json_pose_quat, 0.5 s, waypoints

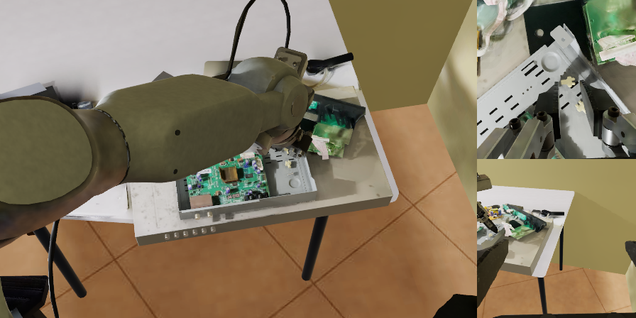R 420 -332 227, 93 26 -27, 27 -96 0, 100. L 628 -59 61, 30 -20 -93, -54 -84 0, 19. Camera 106 86 887, 53 -6 -85, -12 -99 0
{"right": {"position": [0.420, -0.332, 0.227], "rotation": [0.080, -0.790, -0.109, -0.598], "gripper": 0.100}, "left": {"position": [0.628, -0.059, 0.061], "rotation": [0.053, 0.944, -0.276, 0.174], "gripper": 0.019}}

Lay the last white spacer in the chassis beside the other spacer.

{"left": {"position": [0.602, -0.054, 0.133], "rotation": [0.049, 0.944, -0.276, 0.175], "gripper": 0.059}}
